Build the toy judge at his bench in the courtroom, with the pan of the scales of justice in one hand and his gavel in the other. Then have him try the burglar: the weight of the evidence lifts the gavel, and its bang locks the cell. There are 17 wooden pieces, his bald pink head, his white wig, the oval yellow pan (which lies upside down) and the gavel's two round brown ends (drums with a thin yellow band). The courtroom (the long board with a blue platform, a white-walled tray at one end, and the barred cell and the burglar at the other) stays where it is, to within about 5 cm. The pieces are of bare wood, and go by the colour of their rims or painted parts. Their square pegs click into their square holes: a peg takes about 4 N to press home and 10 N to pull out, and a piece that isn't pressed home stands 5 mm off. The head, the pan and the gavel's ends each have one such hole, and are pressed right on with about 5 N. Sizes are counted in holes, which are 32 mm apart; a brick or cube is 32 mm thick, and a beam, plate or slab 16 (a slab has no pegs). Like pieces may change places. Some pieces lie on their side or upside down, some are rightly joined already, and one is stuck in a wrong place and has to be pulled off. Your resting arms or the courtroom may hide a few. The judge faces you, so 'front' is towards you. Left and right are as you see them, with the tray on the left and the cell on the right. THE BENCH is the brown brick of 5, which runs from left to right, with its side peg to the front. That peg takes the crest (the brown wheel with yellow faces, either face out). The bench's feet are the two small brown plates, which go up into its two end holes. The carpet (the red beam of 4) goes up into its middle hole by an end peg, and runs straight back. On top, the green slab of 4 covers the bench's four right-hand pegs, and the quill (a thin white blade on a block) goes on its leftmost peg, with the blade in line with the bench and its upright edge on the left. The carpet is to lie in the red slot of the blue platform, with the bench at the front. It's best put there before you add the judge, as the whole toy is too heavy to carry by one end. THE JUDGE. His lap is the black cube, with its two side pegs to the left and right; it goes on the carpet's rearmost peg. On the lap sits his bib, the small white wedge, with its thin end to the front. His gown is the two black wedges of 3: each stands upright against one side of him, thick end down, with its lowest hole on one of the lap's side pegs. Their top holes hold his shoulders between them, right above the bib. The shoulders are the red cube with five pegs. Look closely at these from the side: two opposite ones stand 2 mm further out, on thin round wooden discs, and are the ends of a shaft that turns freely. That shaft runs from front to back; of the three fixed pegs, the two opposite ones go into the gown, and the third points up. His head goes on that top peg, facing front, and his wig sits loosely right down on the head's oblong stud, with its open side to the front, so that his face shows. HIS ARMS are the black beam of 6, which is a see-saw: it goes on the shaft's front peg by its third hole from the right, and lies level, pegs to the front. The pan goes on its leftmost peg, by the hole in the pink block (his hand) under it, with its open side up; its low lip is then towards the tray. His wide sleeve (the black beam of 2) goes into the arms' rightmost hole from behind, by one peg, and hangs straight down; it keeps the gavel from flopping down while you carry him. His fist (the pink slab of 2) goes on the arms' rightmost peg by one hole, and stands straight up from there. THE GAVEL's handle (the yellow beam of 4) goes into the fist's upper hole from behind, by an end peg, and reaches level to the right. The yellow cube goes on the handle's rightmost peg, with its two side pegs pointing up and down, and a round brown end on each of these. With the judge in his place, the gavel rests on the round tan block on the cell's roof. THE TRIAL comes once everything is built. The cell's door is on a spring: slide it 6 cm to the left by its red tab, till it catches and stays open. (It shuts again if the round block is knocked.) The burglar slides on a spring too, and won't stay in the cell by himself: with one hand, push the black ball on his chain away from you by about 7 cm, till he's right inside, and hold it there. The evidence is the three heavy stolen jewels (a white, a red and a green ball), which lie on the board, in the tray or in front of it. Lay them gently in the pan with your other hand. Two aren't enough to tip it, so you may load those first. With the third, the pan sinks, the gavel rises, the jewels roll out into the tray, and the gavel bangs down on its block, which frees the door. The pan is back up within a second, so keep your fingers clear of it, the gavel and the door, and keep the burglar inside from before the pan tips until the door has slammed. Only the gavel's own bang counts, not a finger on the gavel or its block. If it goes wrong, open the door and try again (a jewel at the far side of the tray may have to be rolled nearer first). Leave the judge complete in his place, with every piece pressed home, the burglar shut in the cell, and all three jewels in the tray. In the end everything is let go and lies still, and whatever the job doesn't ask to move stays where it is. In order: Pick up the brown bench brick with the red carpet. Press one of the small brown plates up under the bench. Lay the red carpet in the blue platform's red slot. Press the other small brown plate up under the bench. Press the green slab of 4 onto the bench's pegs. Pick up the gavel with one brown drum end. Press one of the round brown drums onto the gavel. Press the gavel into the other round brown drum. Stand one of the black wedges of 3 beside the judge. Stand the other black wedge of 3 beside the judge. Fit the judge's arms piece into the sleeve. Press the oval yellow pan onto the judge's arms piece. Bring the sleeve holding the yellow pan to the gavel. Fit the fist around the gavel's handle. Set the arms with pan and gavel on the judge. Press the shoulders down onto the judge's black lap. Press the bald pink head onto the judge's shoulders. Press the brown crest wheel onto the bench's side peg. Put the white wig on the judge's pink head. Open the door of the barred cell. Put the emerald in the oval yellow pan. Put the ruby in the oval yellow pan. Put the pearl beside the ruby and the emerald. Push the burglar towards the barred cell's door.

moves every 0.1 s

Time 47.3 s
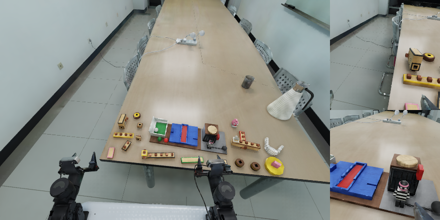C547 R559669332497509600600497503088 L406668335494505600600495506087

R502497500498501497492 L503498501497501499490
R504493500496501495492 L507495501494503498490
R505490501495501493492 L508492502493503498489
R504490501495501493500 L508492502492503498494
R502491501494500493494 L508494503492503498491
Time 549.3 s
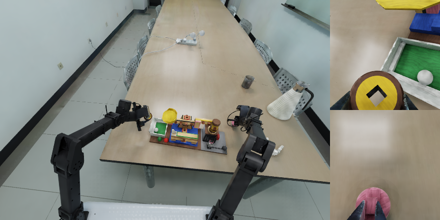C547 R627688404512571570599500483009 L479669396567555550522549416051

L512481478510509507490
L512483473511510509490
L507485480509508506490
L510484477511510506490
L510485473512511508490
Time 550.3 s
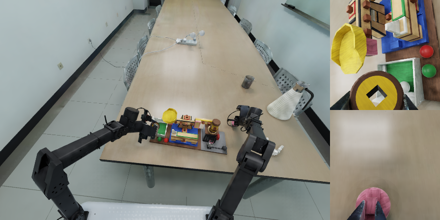C547 R627688404512571570599500483009 L491661370568558544476575438051

L512492473515514510490
L513496475515514510490
L514498477515514510490
L517501479515514509490
L519502481515513508490
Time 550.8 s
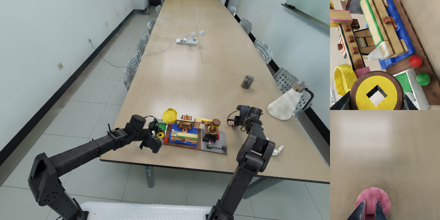C547 R627688404512571570599500483009 L499662358568561541451579462051

L524506486516513508490
L529510490516513507490
L520508495511509505490
L519511499509507503490
L524513501509506503490
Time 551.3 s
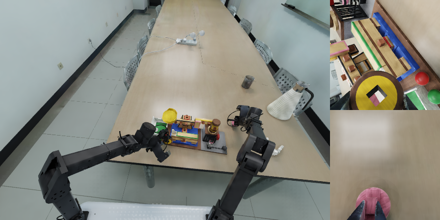C547 R627688404512571570599500483009 L509669354568562539439577485051

L530519502509507504490
L521509500507505501490
L519508502507505500490
L523512501508505501490
L527521500509506503490
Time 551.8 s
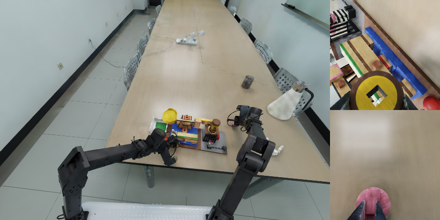C547 R627688404512571570599500483009 L520680353568563538433574498051

L520511498506505501490
L519508501507505500490
L522510502508505500490
L522515501508505501490
L515509498505504501490
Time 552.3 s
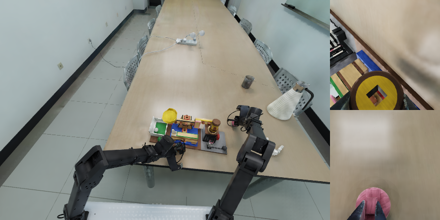C547 R627688404512571570599500483009 L529690351568563537430571509051

L510498509504502499490
L508493516503501498490
L506495517
L504497513
L503497507
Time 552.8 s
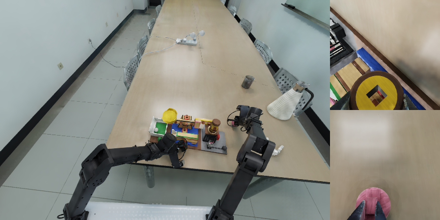C547 R627688404512571570599500483009 L532691356569562539430570512051

L503496505
L503495506
L503495508
L502495509
L502496508
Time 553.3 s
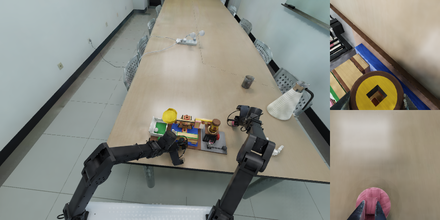C547 R627688404512571570599500483010 L533691360569562539430570512051

L502496504
L502496501
L501495500
L502494500
L501495500
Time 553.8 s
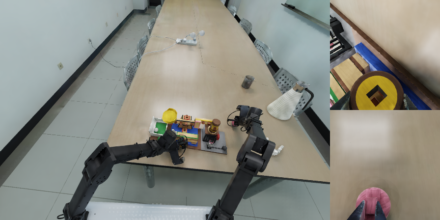C547 R627688404512571570599500483010 L533691360569562538430571512051

L501495500
L501496500
L501496500
L501496500
L501496501
L501496500
L501496501
L500496501
L500496501
L500497500
L500497500
L500497500
L500497501
L500497501
L500497500
L500497500
L500497501
L500497500
L500497500
L500497500
L501497501502499499490
L501496502502498499490
L500496503503497498490
L500496504503497498490
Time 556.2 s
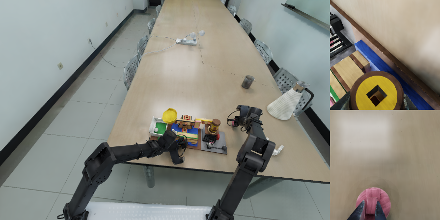C547 R627688404512571570599500483010 L533691361569560540431571513051

L500496502502497498490
L501494502501498498490
L500495503
L500495504
L501495505
L501496504
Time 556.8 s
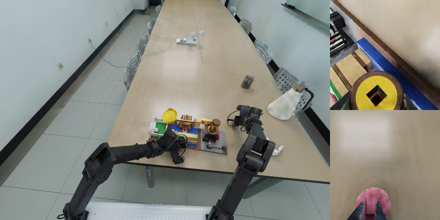C547 R627688404512571570599500483010 L533689361569559542432572513051

L501498503
L500501503
L500500503
L501499503
L500497503
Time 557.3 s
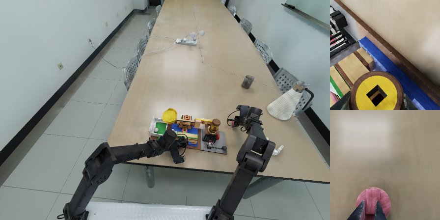C547 R627688404512571570599500483010 L534689362570559541432572513051

L498496504
L496498504
L495500505
L497500505
L500500505
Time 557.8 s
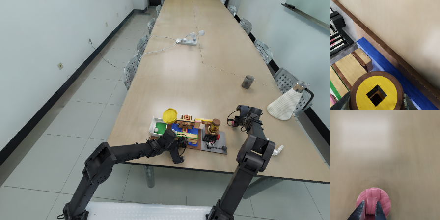C547 R627688404512571570599500483010 L533690362570559540432572512051

L501497504
L502495504
L501494505
L498494505
L496497505
L495499506
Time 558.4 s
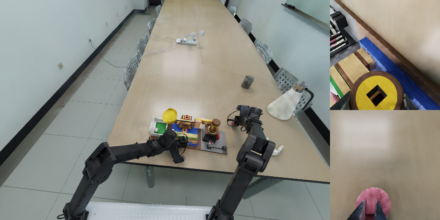C547 R627688404512571570599500483010 L533689362570559540432572513051

L498500505
L502499504
L499496512503496500490
L497494518505494499490
L495493520505493499490
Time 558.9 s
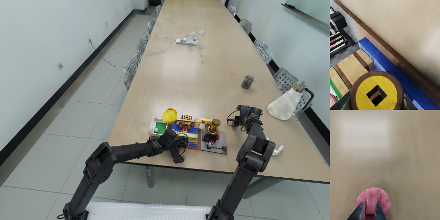C547 R627688404512571570599500483010 L534690362570559540432572513051

L493491523506492499490
L492490526506491499490
L491490529507490499490
L490489531507490499490
L488488534508489498490
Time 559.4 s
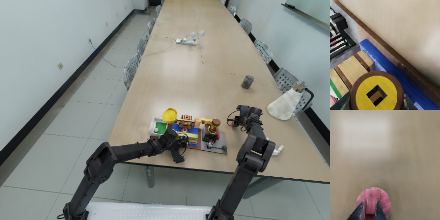C547 R627688404512571570599500483010 L535689362570560539432572513051

L487488534508488499490
L488487534509489498490
L488487534509489498490
L488486535509488498490
L487486536509487498490
L487487535509488498490
L487487534509488499490
L487487534509488498490
L487487534509488498490
L487487534509488498490
L487487534509488498490
L487487534509488498490
L487487534509488498490
L487487534509488498490
L487487534509488498490
L491491524506492499490
L494494515504495499490
L495494514504495499490
L497497508502497499490
L499499503501499500490
L499499502500499500490
L499499503
L498499504
L498499499
L498499495
L497499494
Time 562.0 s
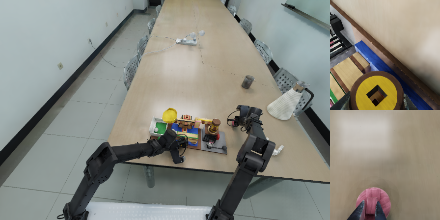C547 R627688404512571570599500483010 L534691361569561539431571512051

L499495496
L498493499503497498490
L495494501504494498490
L497494504503495498490
L500493507502497499490
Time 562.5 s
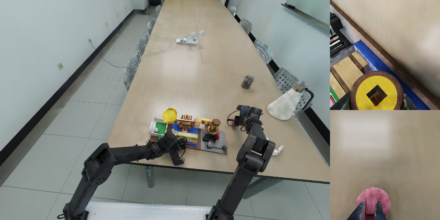C547 R627688404512571570599500483010 L533691360568559543431571512051

L500494506
L500496504
L499499502
L499499502
L499499502
L499499502
L499499502
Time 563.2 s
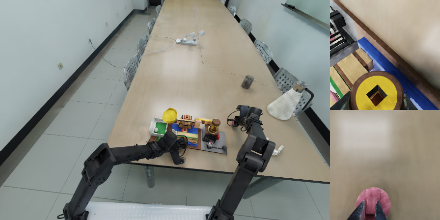C547 R627688404512571570599500483010 L533689361568559544431571512051

hold
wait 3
L501499501500501499490
L502499501
L502499502
L503500502
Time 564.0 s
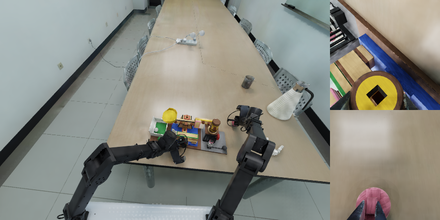C547 R627688404512571570599500483010 L533688362569558544432572512051

L502502502
L501503501
L501502501
L501500502
L499499502
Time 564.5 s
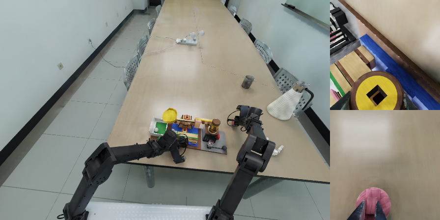C547 R627688404512571570599500483010 L534689362569558543432572512051

L497499503
L497501504
L496503504
L499503504
L502502503
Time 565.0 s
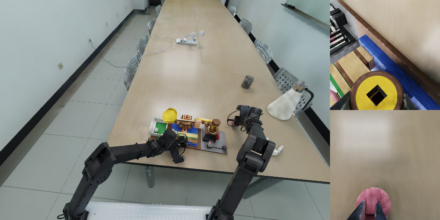C547 R627688404512571570599500483010 L533689362569558542432572512051

L502499503
L501495503
L499495504
L496495504
L496497504
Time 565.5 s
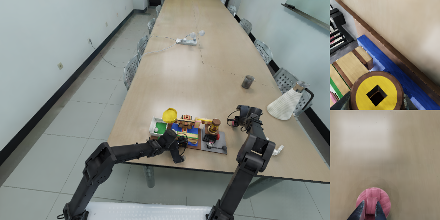C547 R627688404512571570599500483010 L533689363569559542431572512051

L497500504
L500500503
L502499502
L502500502
L503500502
